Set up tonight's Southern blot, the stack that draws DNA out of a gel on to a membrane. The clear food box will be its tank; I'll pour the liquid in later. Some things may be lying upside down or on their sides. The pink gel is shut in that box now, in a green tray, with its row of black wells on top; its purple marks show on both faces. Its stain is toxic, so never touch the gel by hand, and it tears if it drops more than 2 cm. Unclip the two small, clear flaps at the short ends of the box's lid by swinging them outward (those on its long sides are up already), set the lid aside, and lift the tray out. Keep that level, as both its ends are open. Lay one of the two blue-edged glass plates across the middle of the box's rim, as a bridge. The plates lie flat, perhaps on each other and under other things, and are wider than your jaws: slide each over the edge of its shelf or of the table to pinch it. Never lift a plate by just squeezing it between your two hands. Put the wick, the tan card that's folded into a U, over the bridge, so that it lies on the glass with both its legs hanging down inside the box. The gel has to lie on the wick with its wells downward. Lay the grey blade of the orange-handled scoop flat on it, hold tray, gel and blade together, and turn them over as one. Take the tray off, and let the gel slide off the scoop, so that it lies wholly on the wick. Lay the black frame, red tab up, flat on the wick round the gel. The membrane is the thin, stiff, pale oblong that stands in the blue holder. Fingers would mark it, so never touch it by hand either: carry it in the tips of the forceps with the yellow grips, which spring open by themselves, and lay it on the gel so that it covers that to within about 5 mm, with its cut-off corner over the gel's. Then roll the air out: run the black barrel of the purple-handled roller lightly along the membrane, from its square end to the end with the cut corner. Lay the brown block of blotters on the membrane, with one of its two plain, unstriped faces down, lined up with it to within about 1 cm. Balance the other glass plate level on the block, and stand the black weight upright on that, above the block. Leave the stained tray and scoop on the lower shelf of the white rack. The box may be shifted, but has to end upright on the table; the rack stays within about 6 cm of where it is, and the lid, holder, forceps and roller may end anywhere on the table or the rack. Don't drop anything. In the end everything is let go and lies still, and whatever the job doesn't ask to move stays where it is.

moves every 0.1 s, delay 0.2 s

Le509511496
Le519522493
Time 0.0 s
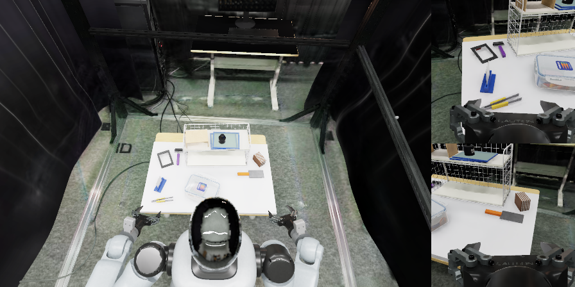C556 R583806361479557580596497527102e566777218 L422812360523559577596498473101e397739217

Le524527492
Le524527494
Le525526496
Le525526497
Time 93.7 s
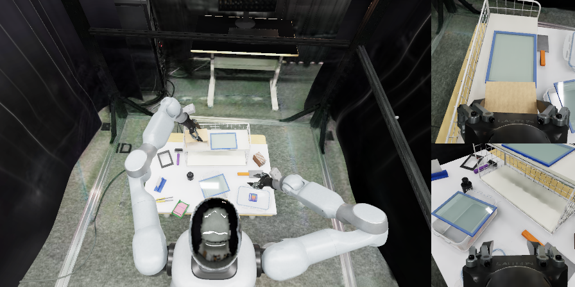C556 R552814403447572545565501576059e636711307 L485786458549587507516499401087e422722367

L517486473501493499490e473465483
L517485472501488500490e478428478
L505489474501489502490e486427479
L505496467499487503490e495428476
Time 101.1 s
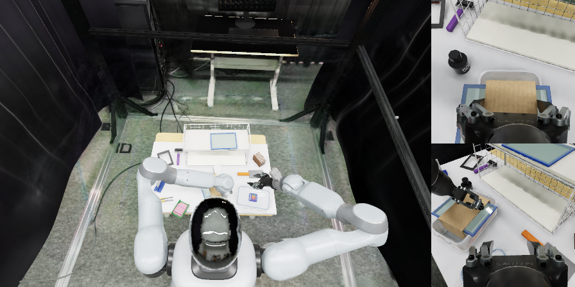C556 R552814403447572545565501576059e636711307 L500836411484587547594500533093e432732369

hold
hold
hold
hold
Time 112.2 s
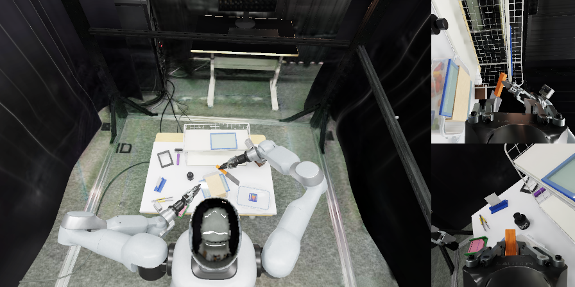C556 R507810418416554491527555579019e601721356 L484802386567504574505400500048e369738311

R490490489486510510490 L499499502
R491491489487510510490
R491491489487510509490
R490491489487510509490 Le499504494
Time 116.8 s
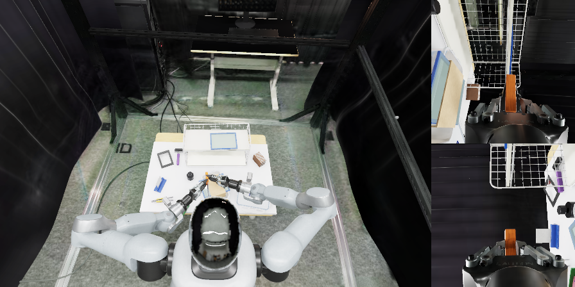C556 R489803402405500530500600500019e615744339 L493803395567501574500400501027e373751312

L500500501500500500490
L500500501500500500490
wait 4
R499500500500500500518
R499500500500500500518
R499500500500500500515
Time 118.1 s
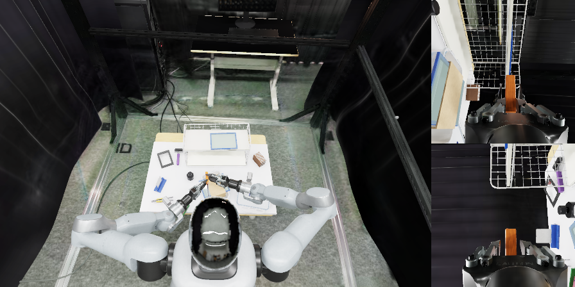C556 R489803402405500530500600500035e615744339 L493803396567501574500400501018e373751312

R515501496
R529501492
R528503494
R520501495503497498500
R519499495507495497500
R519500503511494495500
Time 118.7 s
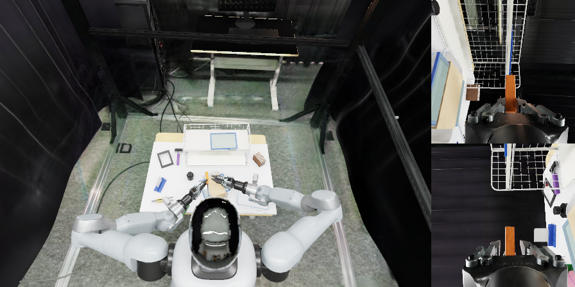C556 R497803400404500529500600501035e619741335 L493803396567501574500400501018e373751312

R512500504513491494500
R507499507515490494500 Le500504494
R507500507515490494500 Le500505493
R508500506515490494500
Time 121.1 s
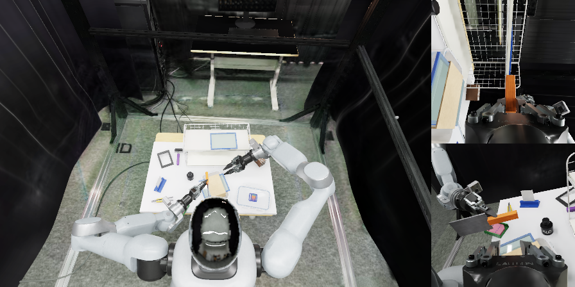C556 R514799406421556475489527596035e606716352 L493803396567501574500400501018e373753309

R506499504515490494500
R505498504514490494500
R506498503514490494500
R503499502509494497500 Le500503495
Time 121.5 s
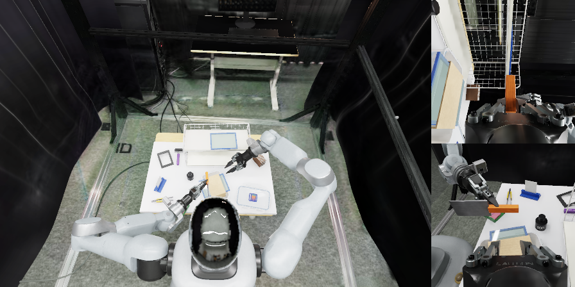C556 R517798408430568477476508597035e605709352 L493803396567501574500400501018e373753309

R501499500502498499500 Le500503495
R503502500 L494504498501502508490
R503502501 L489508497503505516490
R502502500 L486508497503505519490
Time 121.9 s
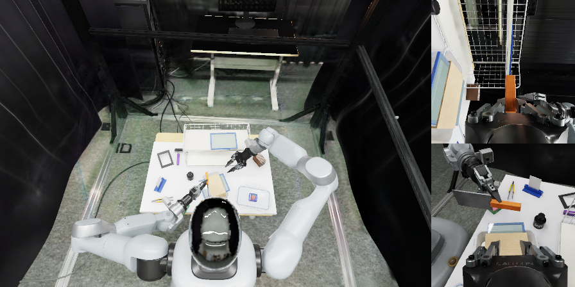C556 R517797408435573479469500595035e604706352 L493803395568502574502400501018e372753308

R502502500 L488508496502505518490
R501501500 L489508494503506518490
L488509495503506519490
L487509496503506519490
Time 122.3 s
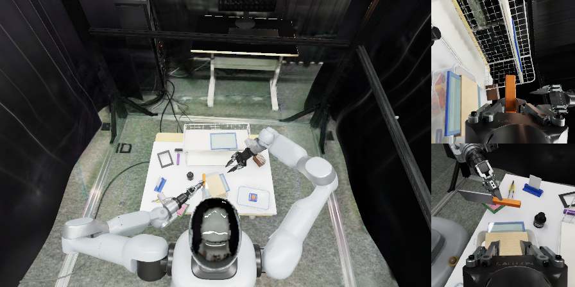C556 R518797409435573479469500595035e604706352 L488807394571516569528404494018e369745305

L488509496503506518490
L487512495503505518490
L488512495503505519490e497494490
L488513496502505519490
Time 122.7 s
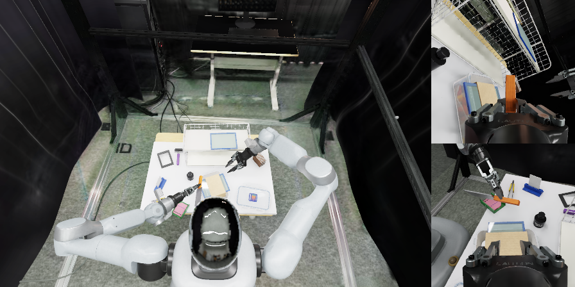C556 R518798409435573479470500595035e604706352 L482811393570532564552416486018e366738302

L488511498503505518490
L487513497504506518490
L487516497503506519490
L486519496503505519490
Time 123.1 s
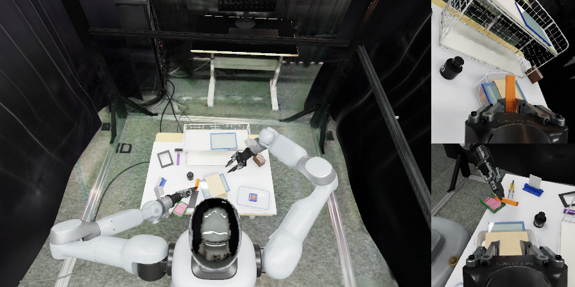C556 R518798409435573479470500595035e604706352 L477817391564547561571434477018e365736300

L488518496503506518490
L488521495502506519490
L488520497503505519490
L489520496503506518490
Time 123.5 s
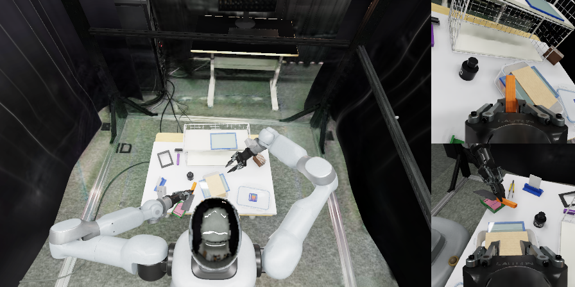C556 R518798409435573479470500595035e604706352 L471825390554561559584457467018e365735301

L489521496503506518490
L488521497503505518490e503513505
L491518496502505516490e504514504
L494511499502503511490
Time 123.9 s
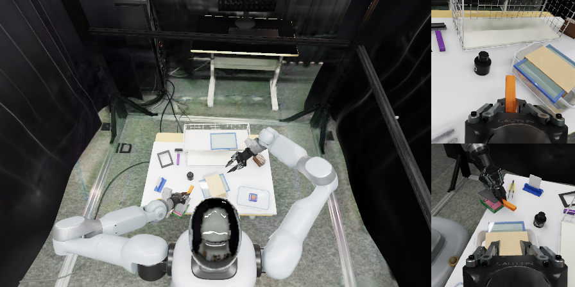C556 R518798409435573479470500595035e604706352 L465834389540570558589483458018e366737304

L497509501502502505490
L499511500
L497513500500500502490
Re498495501 L498510500
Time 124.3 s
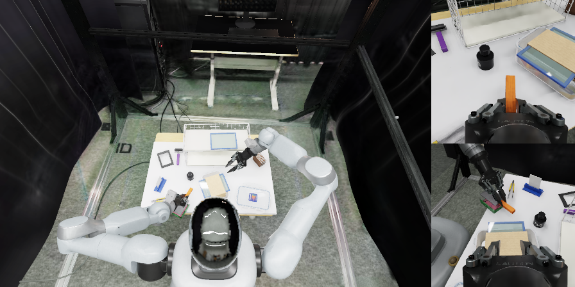C556 R518798409435573479470500595035e604706352 L463839388534573559589496454018e368741305

Re497495501 L498508500
L497508500500500502490
L498508501
L498508500
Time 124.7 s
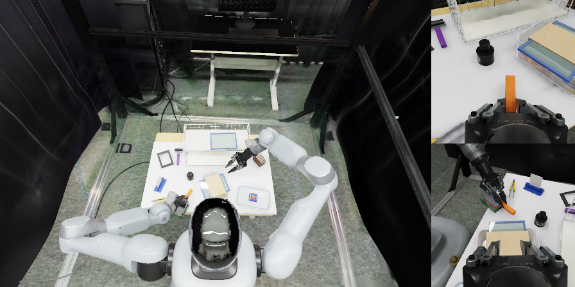C556 R518798408435573479469501595035e603705352 L463842388533574559589497454018e368742306

L497507500501500502490
L498504500
L499502500
L499501501
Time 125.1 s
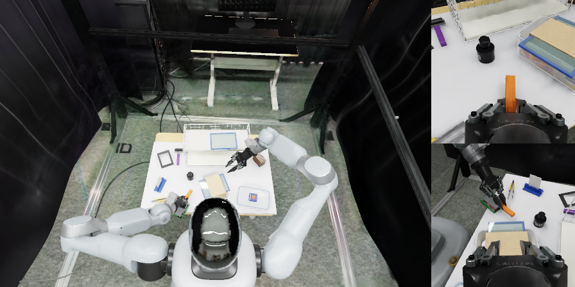C556 R518798409435573479469500595035e603705352 L462844388532574559588499453018e369743307

L499501501
L499501501
L498500502
hold
hold
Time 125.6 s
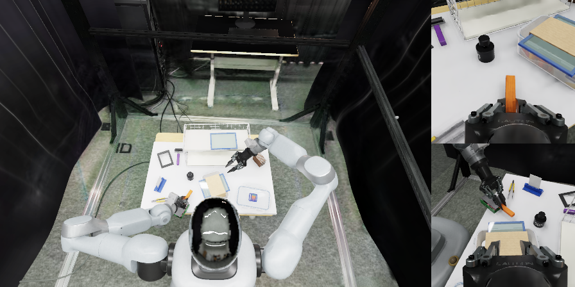C556 R518798409435573479470500595035e603705352 L462845388532574559588499453018e369744307

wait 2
L500504500
L500507499501500499490
L501507499
L500508497
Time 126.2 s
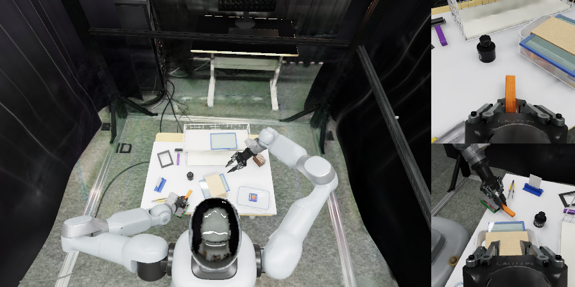C556 R518798409435573479469500595035e603705352 L462845388532574560589500453018e369744307

L501506499
L501507498
L501507498
L501505498
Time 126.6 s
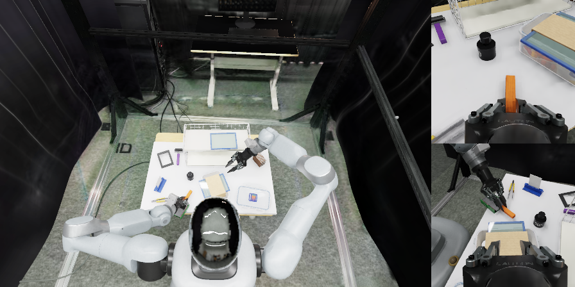C556 R518798409435573479469500595035e603705352 L462848388532573560589500454018e369745307

L500503498
L500502498500500500516
L500502498500500500516
L500502498499500500514
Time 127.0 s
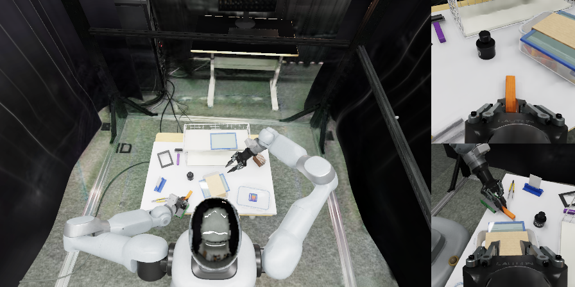C556 R518798409435573479469500595035e603705352 L462849388532573560589500454019e370746307

L500502498499500500505
hold
hold
hold
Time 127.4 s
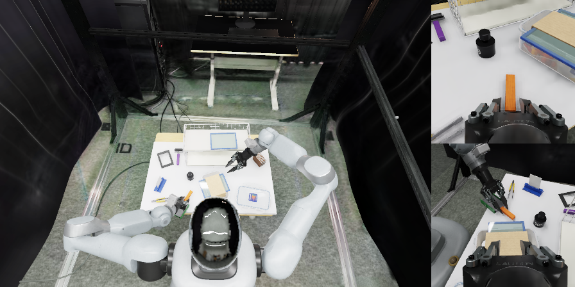C556 R518798409435573479469500595035e603705352 L462849388532573560589499454033e369745307

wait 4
L495487489
L490474478
L489475472506503504500
L493482471511506508500
L493491466511507510500
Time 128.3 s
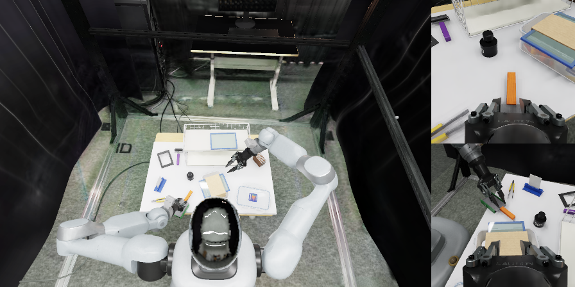C556 R518798409435573479469500595035e603705352 L458843383531572562588502453033e367740302

L492490469512507511500
L492492468512507512500
L492492469513507511500
L492493470513507511500
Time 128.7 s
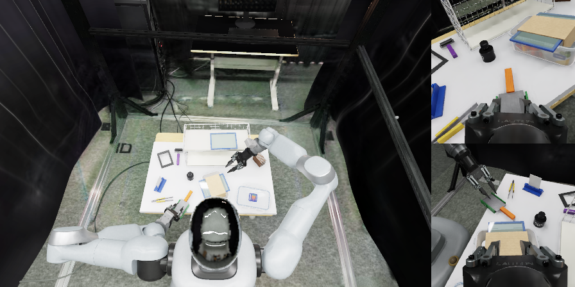C556 R518798409435573479469500595035e603705352 L454838372528564572581524447033e365735295

L490495471512507512500
L491497475513507512500
L489499477513507512500
L492503480512507512500e501510495
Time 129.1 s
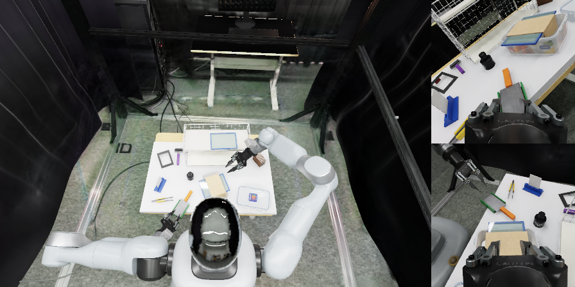C556 R518798409435573479469500595035e603705352 L451834361527552581570548446033e364734292

L492504484513507513500e502514496
L493504491514507513500
L493506492514507512500
L495510493514507512505
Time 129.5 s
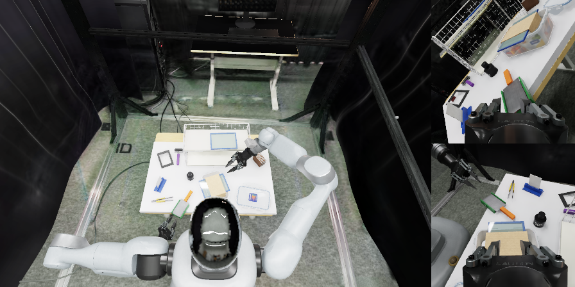C556 R518798409435573479469500595035e603705352 L448834354528539588554569452033e365739291

L495513496513507513505
L496514500514507513500
L496515502514508513500
L497517503514508513500e508523496
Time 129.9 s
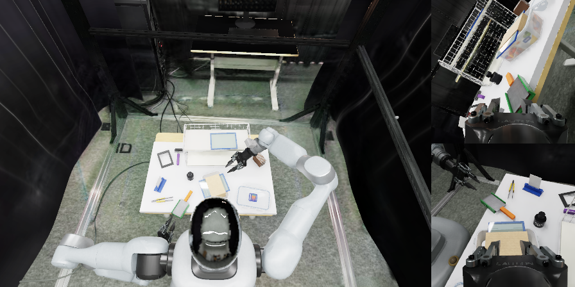C556 R518798409435573479469500595035e603705352 L446837353532525591537585464037e367747292

L496517505514507513500e509523493
L496515507513506512500
L497512507511505510500
L497510504509504508500
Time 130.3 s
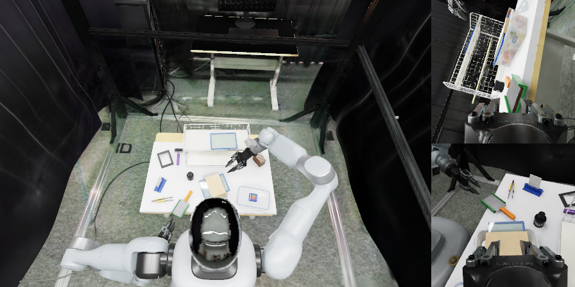C556 R518798409435573479469500595035e603705352 L446844354539512591518596479037e371757292

L498505503506503504500
L498504503505502504500e503506490
L499503503505502504500e503507488
L498505503505502504500
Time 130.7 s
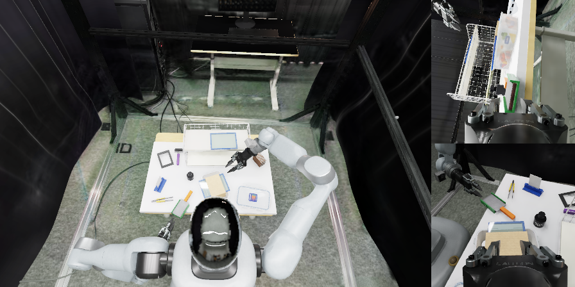C556 R518798409435573479469500595035e603705352 L446847355544506590509599489037e373762292

L499505504505503505500
L499505503506503505500
L499503503505502504500e504507492
L499501501503501502500e502504490
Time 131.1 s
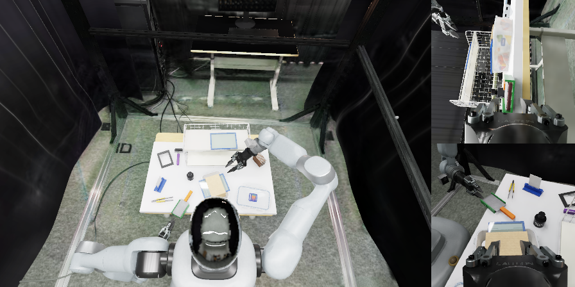C556 R518798409435573479469500595035e603705352 L446849356547502588503600496037e375765290

L498500501
hold
hold
hold
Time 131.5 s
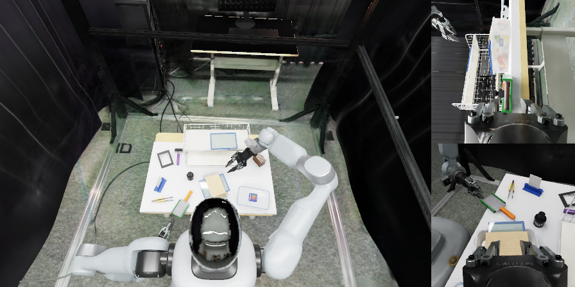C556 R518798409435573479469500595035e603705352 L445850357548501588500600499037e375766288

hold
L504499507
L507498514
L508497517
L507497513
L506499510e502503493
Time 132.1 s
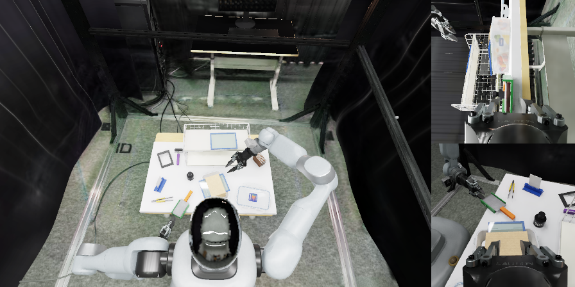C556 R518798409435573479469500595035e603705352 L447850359548500588500600499037e376767289

L505499509e502503491
L503499507
L503499506
L504500506
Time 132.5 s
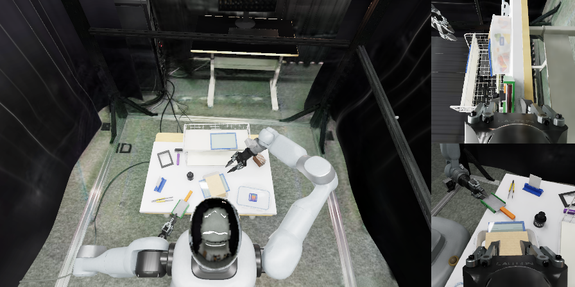C556 R518798409435573479469500595035e603705352 L449850364548500588500600500037e376768287

L504499507
L504499506
L502499504500500500463e501501495
L502499502500500500463e501501495
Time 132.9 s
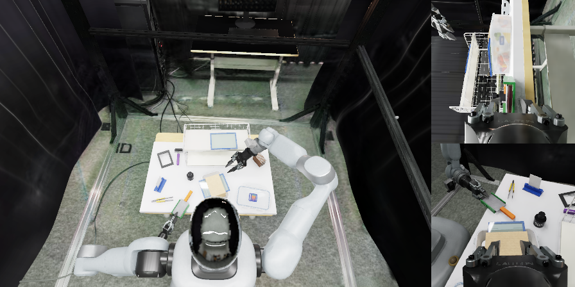C556 R518798409435573479469500595035e603705352 L450850366548500588500600500037e377768288

L500500500500499500474
L501499500500500500487
L501500501500500500487
L501500501500500499487
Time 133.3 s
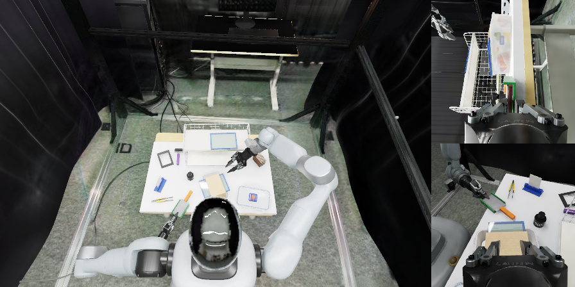C556 R518798409435573479469500595035e603705352 L450849366548500588500600500014e377769287

hold
hold
hold
hold
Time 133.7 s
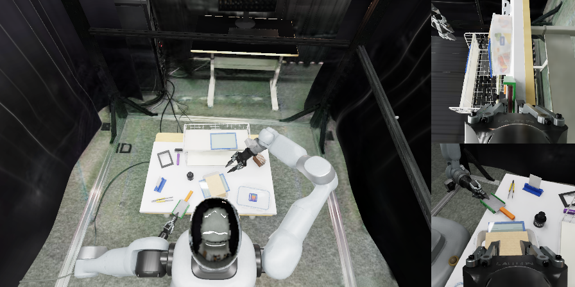C556 R518798409435573479469500595035e603705353 L451849366548500588501600500014e376768287

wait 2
R492501499500497500509 L499486500
R485501497500493500509 L500472500
R488501498500495500507 L501465500
R497500501 L504464501
R502501502 L504468502498501495490
R502501501 L505472503496502492490e491479494
